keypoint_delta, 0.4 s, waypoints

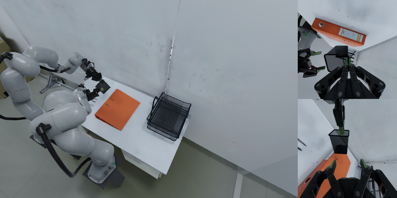R -416 1002 807, 49 46 74, 62 -78 8, 87. L -439 1038 955, 69 57 -46, 32 33 89, 3. Camera 1238, 0 81 59, 100 0 0

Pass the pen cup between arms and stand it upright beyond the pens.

R499480490501503499505494498 L478471542439562528446567534
